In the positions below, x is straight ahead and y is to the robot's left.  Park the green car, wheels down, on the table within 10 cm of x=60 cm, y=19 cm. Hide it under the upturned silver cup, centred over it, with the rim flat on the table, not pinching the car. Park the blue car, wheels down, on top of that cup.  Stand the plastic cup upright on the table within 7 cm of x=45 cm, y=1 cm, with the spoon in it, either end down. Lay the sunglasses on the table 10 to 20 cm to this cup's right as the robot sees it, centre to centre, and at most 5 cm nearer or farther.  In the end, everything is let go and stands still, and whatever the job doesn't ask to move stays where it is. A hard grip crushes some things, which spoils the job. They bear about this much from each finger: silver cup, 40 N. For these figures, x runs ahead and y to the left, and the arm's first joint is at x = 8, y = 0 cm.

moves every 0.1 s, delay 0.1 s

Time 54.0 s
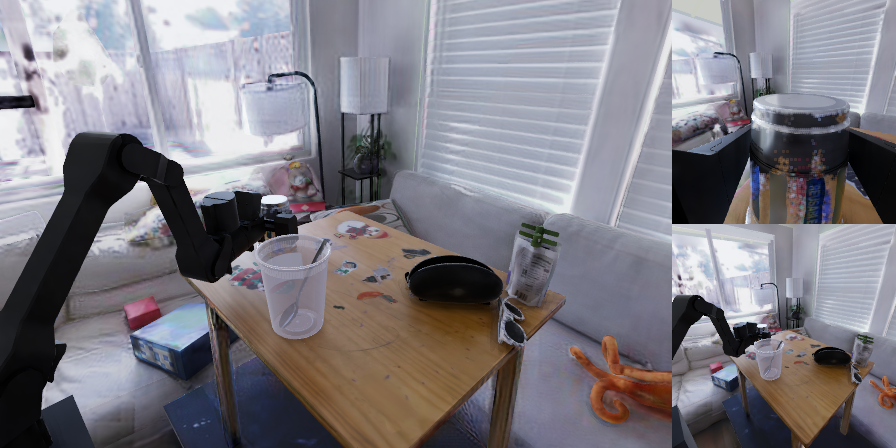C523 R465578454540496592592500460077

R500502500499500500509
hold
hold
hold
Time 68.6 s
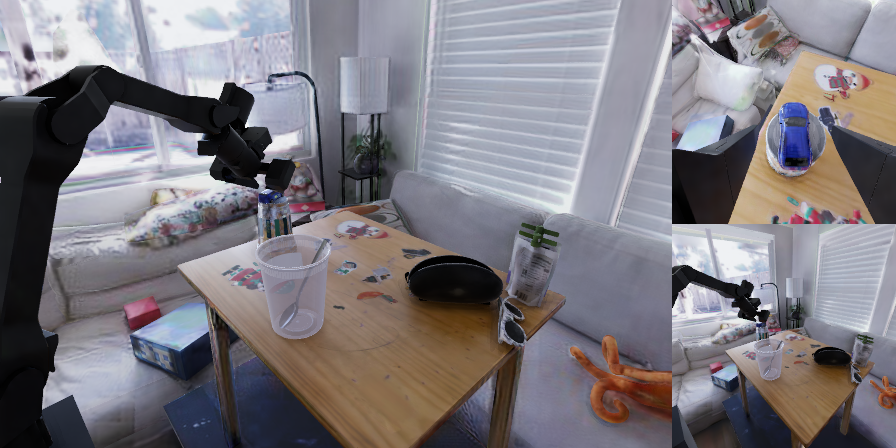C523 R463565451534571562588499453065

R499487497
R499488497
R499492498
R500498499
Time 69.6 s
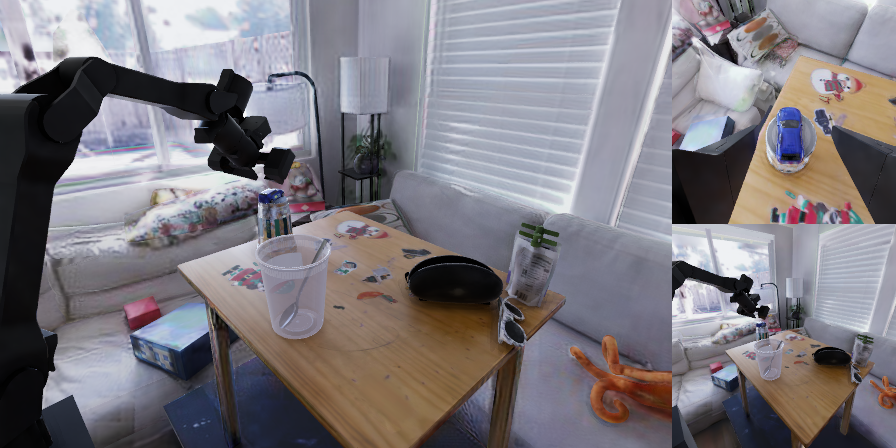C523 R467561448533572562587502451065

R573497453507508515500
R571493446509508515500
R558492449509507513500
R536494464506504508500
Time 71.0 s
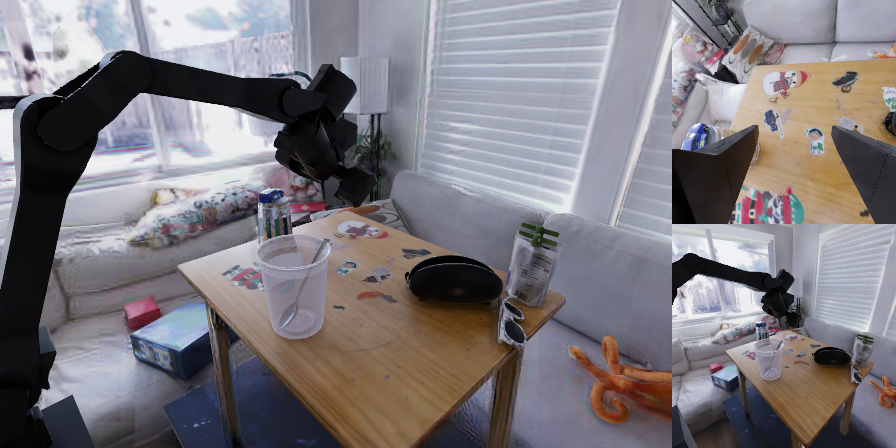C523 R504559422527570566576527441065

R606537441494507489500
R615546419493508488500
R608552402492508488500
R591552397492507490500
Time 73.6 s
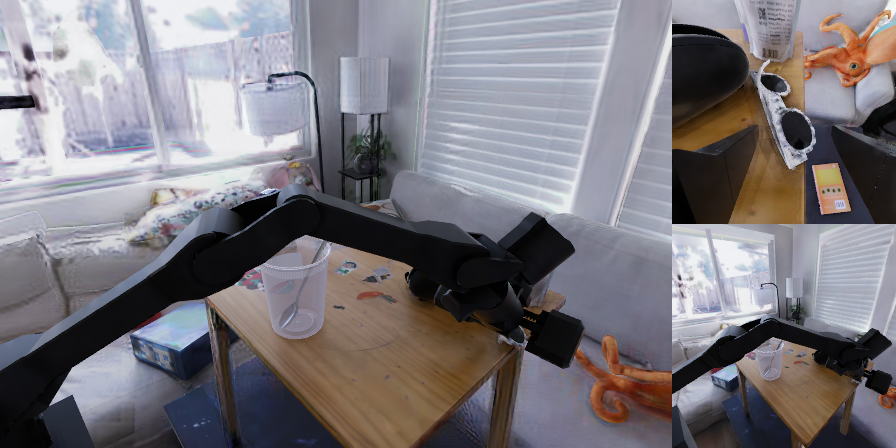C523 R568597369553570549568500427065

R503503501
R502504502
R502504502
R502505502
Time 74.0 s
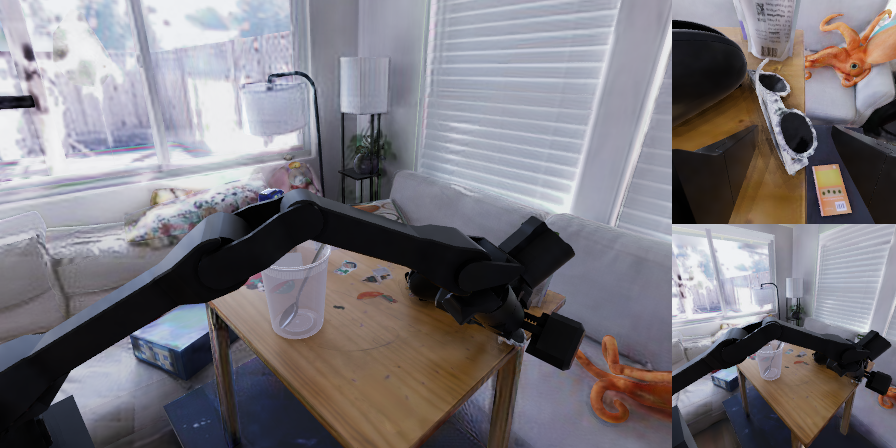C523 R569599369553570549568500427065

R502503502
R502504501
R502504501
R502504502
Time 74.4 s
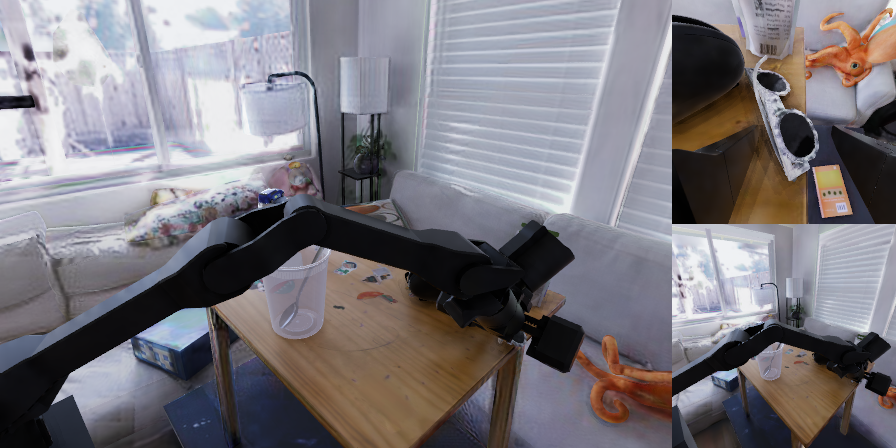C523 R570600370553569549568499427065

R502505501
R502504500
R501501500500501500495
R500500500500501500495
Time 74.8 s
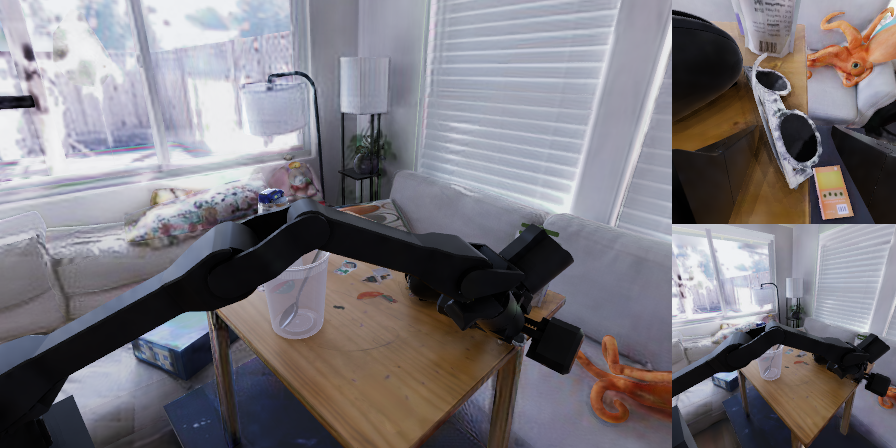C523 R570601370553570549568500427063

R500500499500500500493
R501500500500500500493
R501500500500500500493
R500500500500500500493
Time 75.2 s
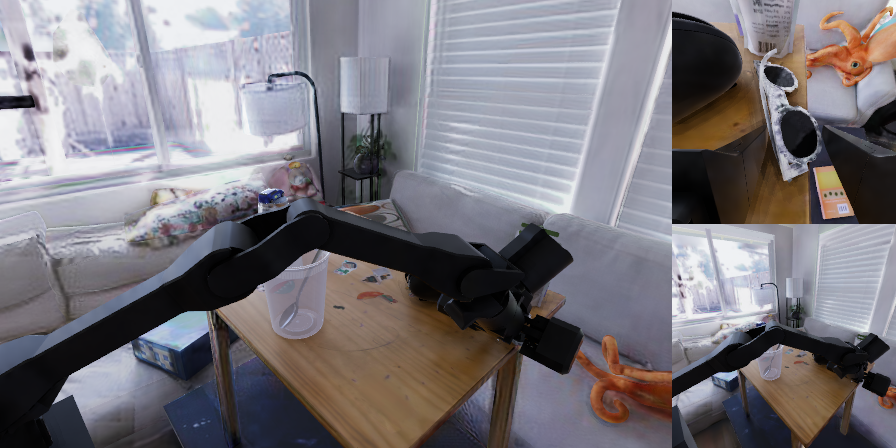C523 R570601371553569549568500426050

R500500499500500500493
R500500501500500500493
R501500500500500500493
R500500500500500500495
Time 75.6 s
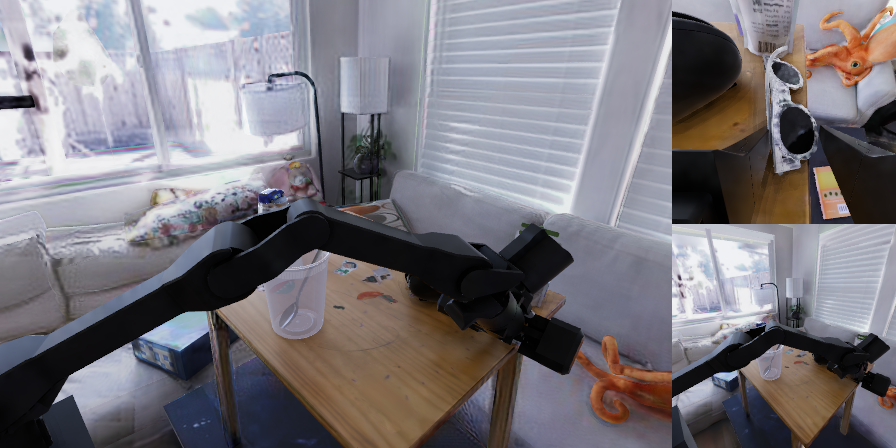C523 R570601370553570549568500426041

R500500499500500500493
R499501501500500500495
R500501500500500500495
R500500500500500500506
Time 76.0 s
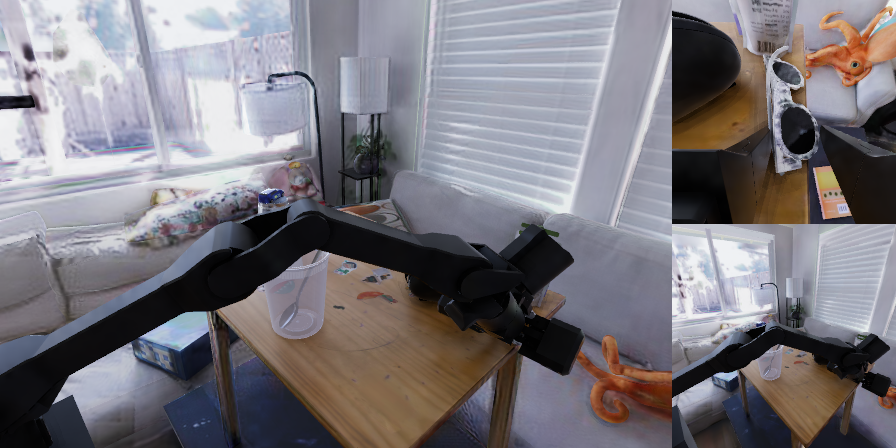C523 R570601370553569549568500426040

hold
hold
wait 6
R501495496
R503491492500500499500
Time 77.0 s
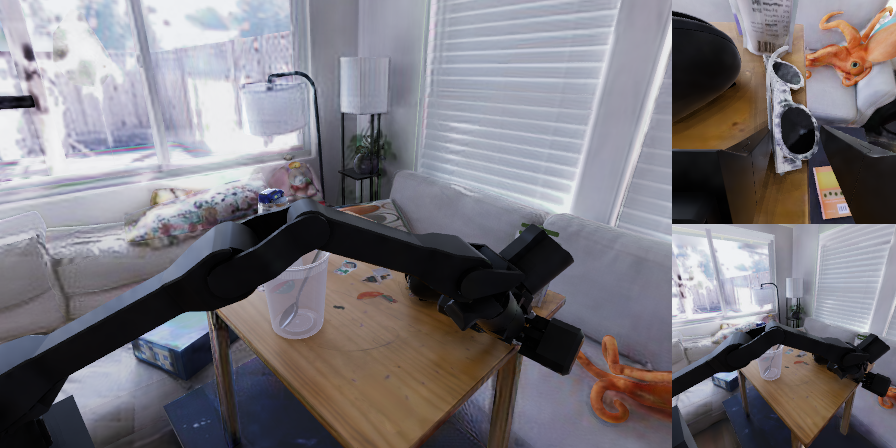C523 R570601370553570549568500426040

R503489491500500498500
R504486489501500497500
R504487490
R503488491501500498500
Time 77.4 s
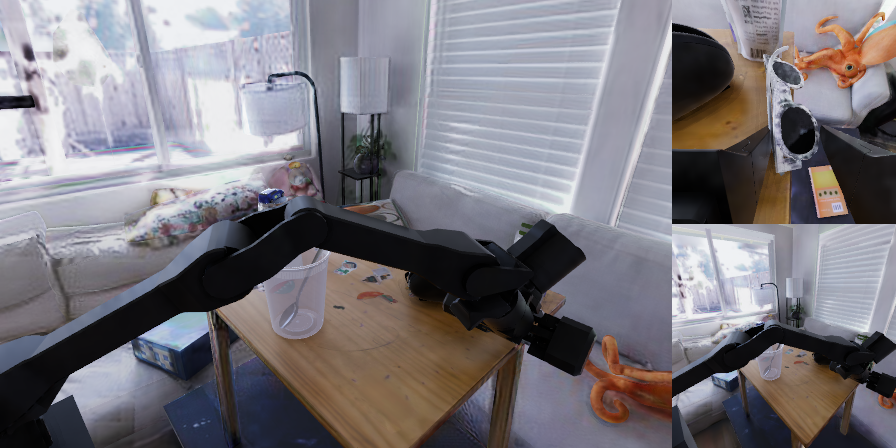C523 R572597366555568549568499426040

R503487491
R503488491501500498500
R502492494
R501496497
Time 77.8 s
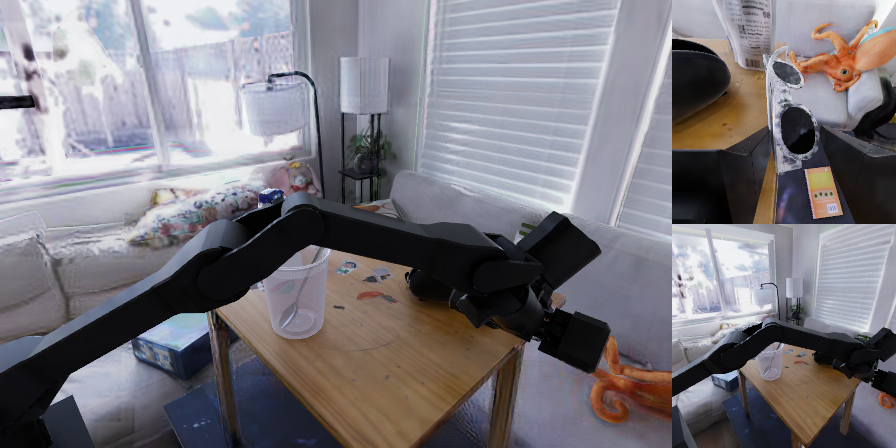C523 R573592362556566549567498426040

hold
R500498501
hold
hold
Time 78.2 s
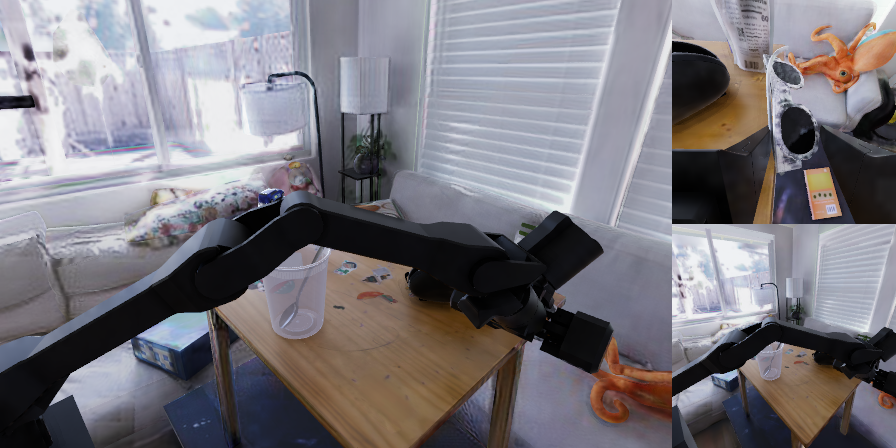C523 R573593363556566549567498426040

hold
R501498500
R499499500
R498499499
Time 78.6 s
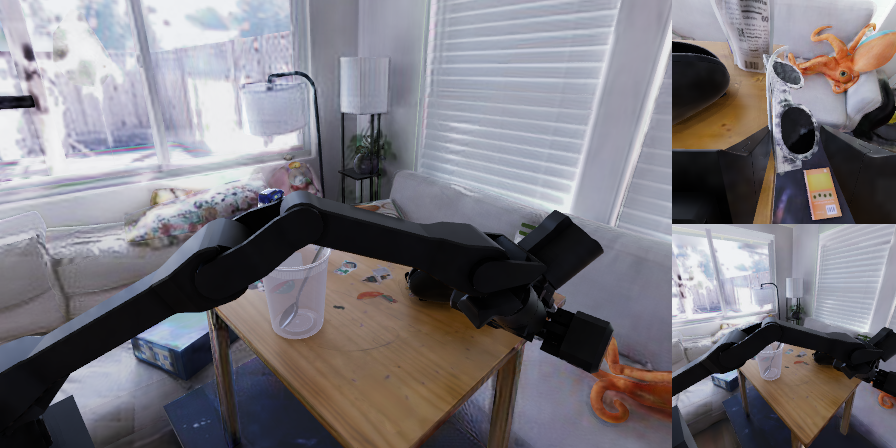C523 R573592363556566550567498426040

R495497499
R492494497499501500500
R488493496
R484493496500502500500
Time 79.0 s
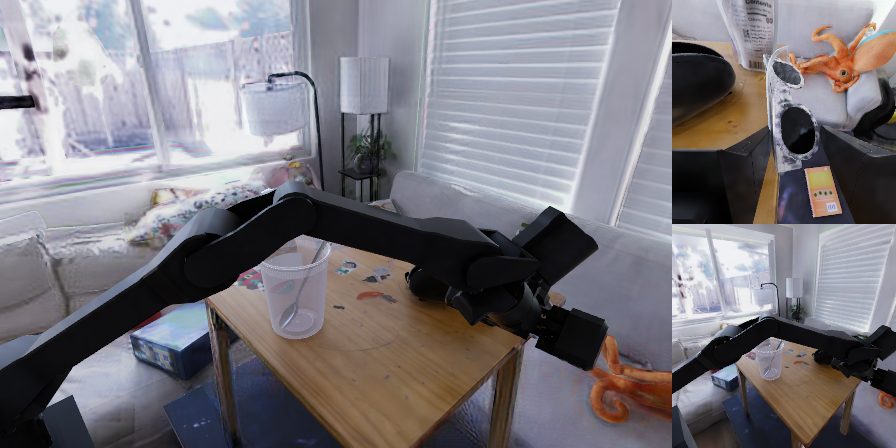C523 R569591362556567549567498426040

R481494495
R477495494500502501500
R473495493500503502500
R469495492500503501500
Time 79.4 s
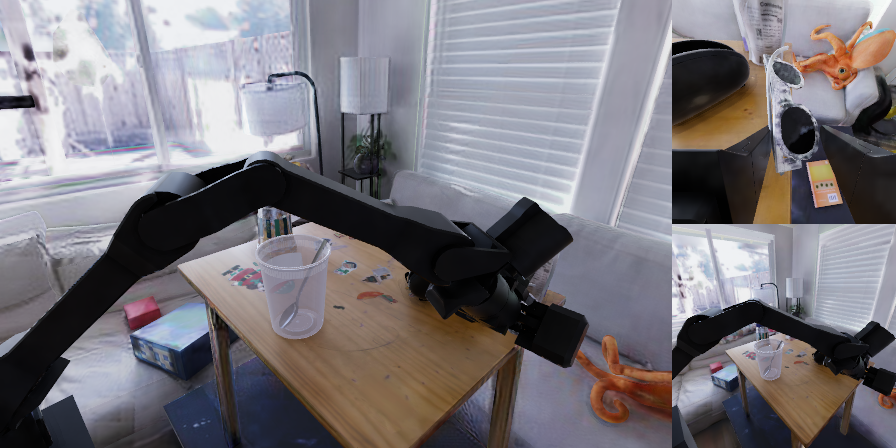C523 R560588360557567547565498424040

R466497491500503501500
R463498491500503501500
R460501490500503501500
R457502490500503501500
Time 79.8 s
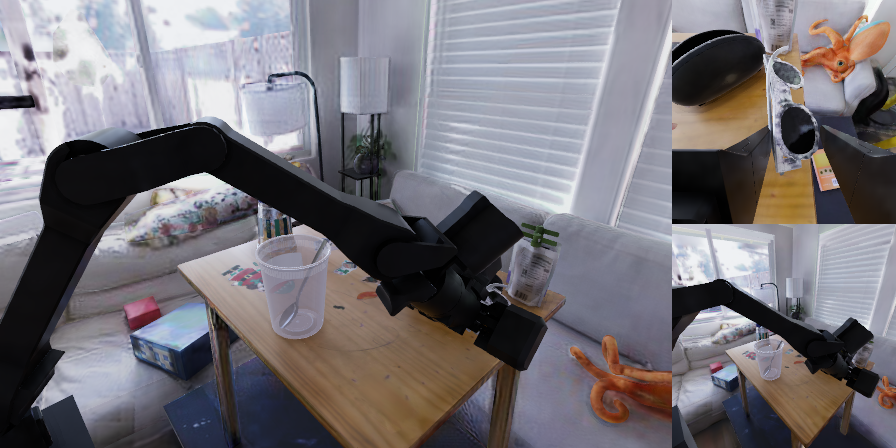C523 R546586356558567545562499422040

R456504490
R455504490500503500500
R455507491500503501500
R456508491
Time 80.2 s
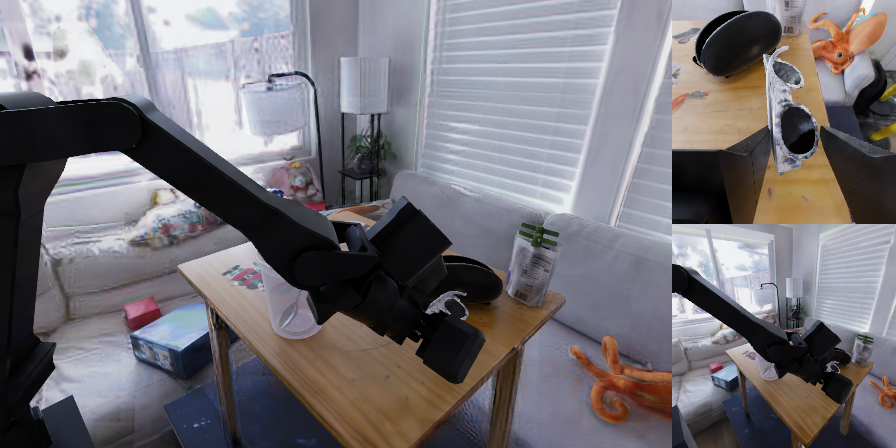C523 R528587352560568543559499419040

R458510491500503501500
R461511492
R466510492
R471509493500502500500
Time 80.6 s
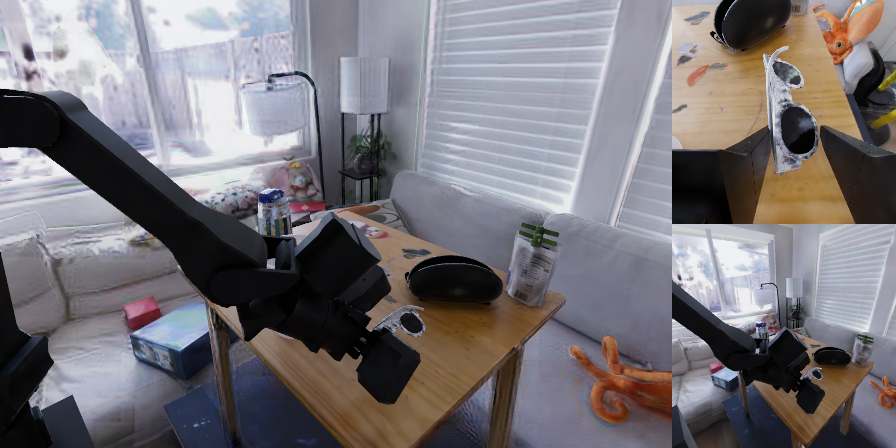C523 R512590349560568542557500418040

R475509496
R482506497
R490503498
R496502498
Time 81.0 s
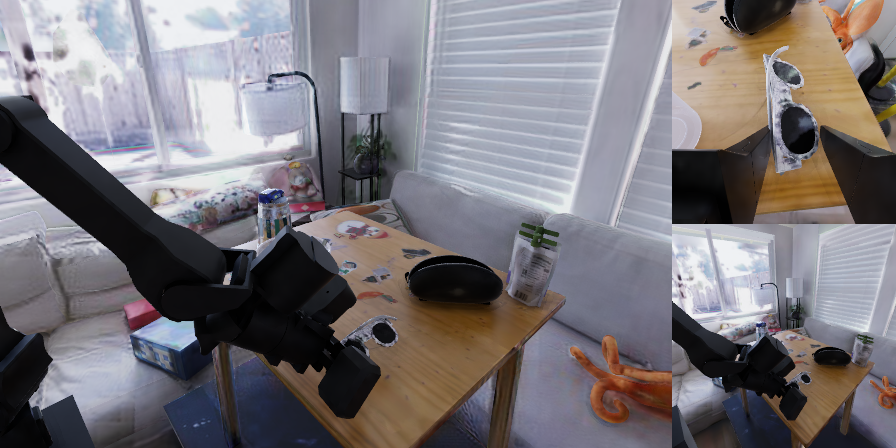C523 R505593348561568541556500417040

hold
hold
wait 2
R501505500499501500500
R502510501
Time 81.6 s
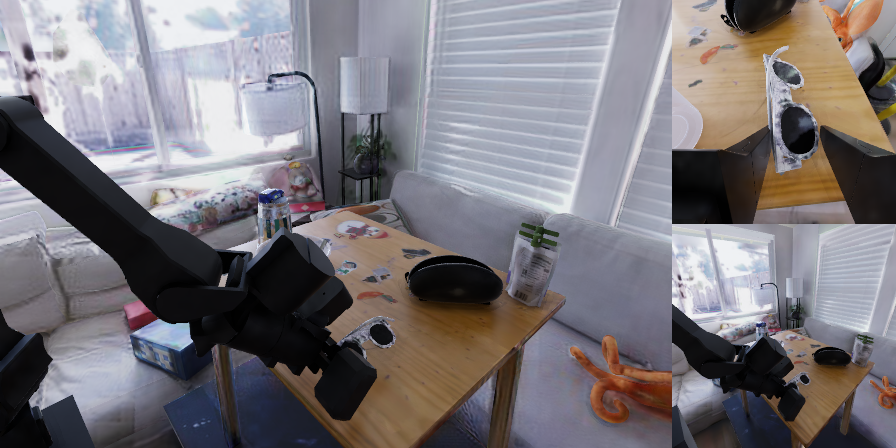C523 R505593348561568541556499417040

R503513500
R503513500500501501500
R503511500
R502510501
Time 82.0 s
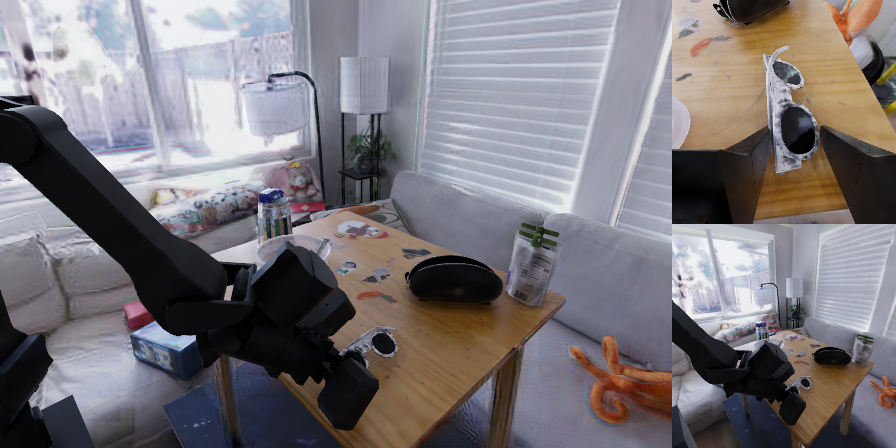C523 R506598348561569539555499416040

R501508500
R500507500
R500504500
hold
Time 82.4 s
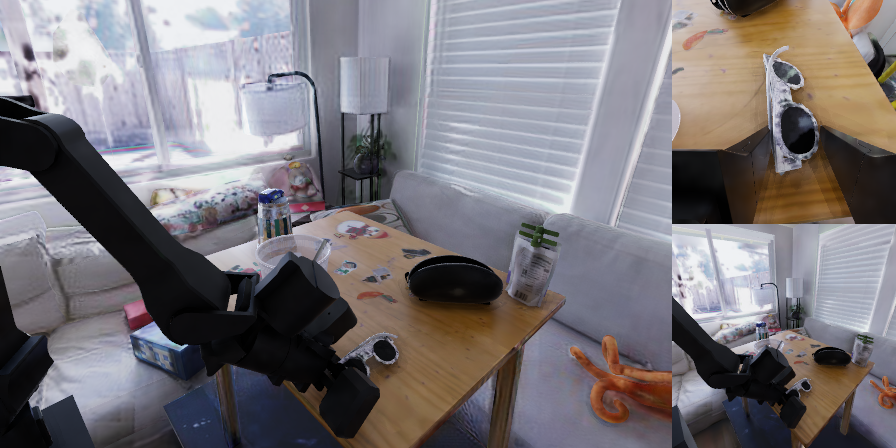C523 R506600348561569539555499416040

R500500500499500500532
R500500499499500500532
R500500500500500500522
hold
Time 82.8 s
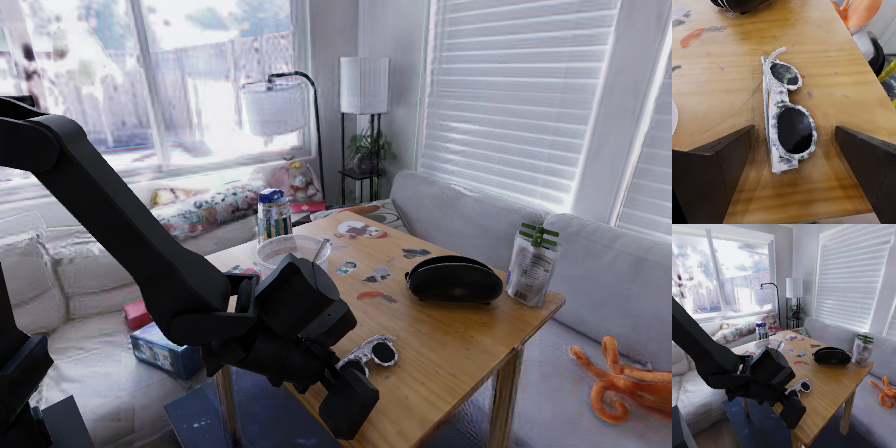C523 R506601348561569539555499416073

hold
hold
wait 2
R499494498
R497489498
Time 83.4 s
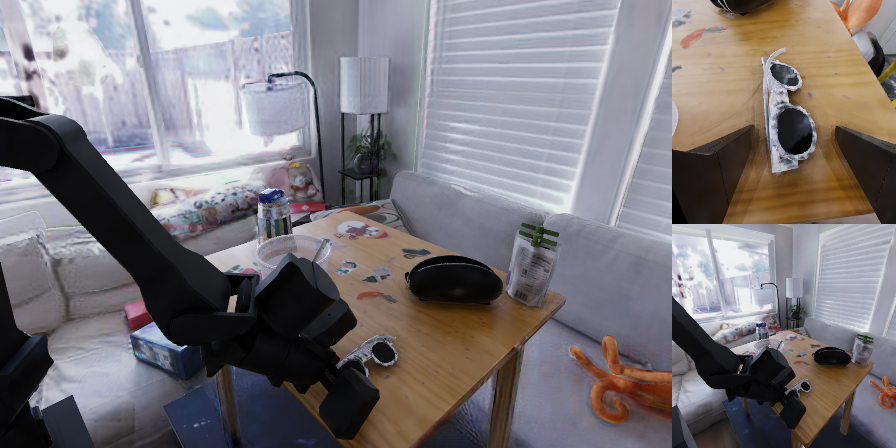C523 R506600348561569539555499416071

R496485497
R496486498
R496486498
R496486498
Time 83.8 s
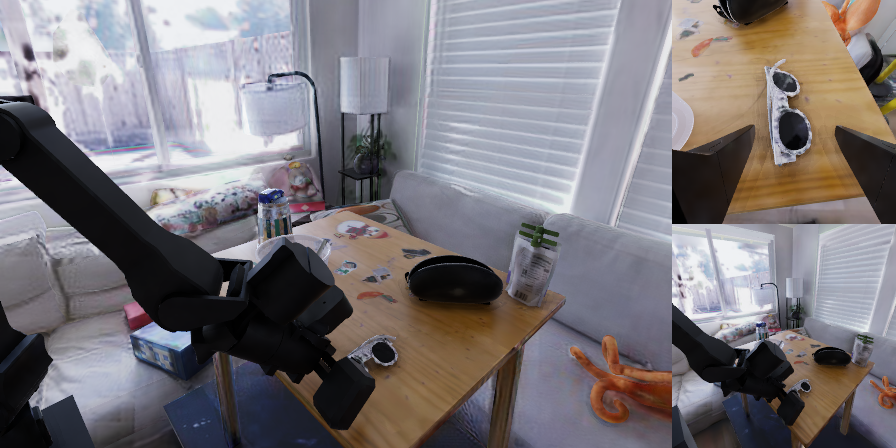C523 R504594347561569539554499416071

R496485497
R496486498
R496486498
R496486497
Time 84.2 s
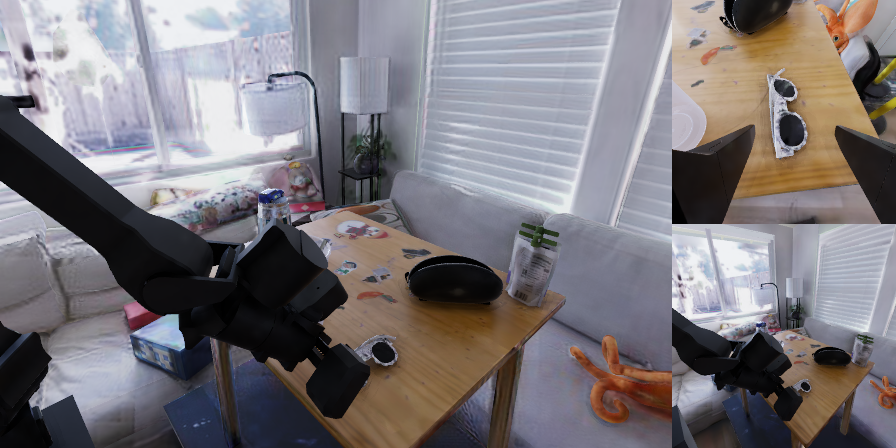C523 R503589346561569539554499416071

R498491498
R499497500
R500499501
hold
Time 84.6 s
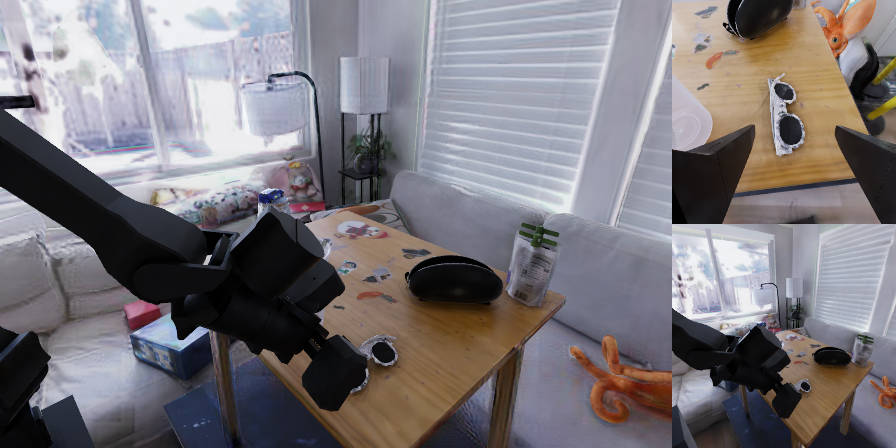C523 R502587345561569539555499416071

hold
hold
hold
hold
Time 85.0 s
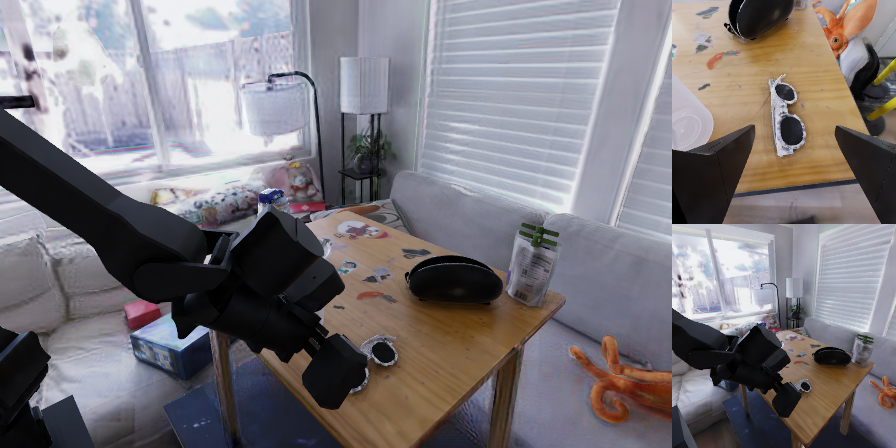C523 R502586345561569539555499416071

hold
hold
hold
hold
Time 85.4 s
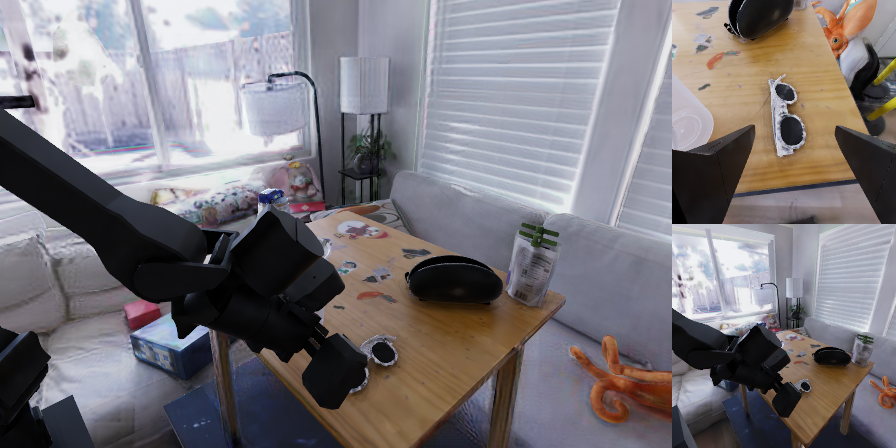C523 R502586345561569539555499416071

hold
hold
hold
hold
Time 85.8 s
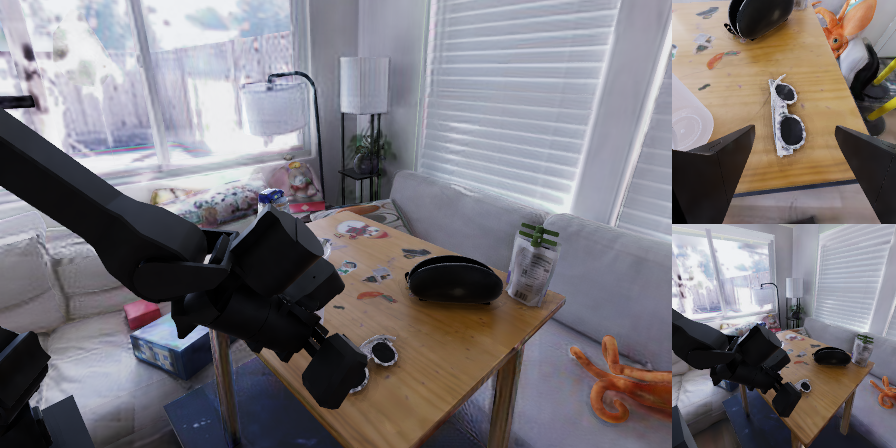C523 R502586345561569539555499416071

done
